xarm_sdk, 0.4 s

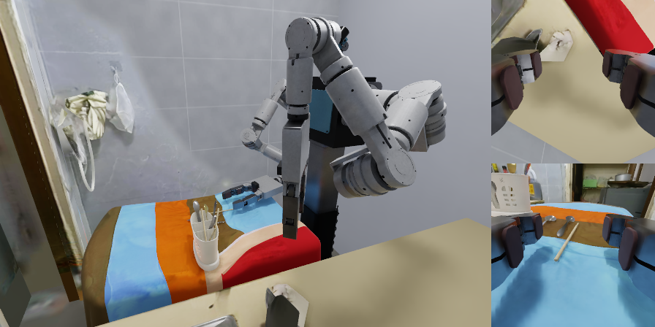R 467 -101 47, 98 18 -11, 18 -98 -2, 101. L 441 441 259, -7 -4 -100, -66 -75 7, 102. Camera 759 927 631, -32 -88 -34, -94 34 0
right.set_servo_cartesian([467.2, -100.8, 46.9, -171.6, -83.6, 2.0])
right.set_gripper_position(849)
left.set_servo_cartesian([440.7, 441.5, 259.2, 175.8, 1.3, -41.7])
left.set_gripper_position(848)

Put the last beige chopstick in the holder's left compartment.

right.set_servo_cartesian([460.6, -82.8, 41.7, -161.7, -84.6, -7.5])
right.set_gripper_position(847)
left.set_servo_cartesian([440.6, 443.8, 259.0, 175.9, 1.3, -41.5])
left.set_gripper_position(844)
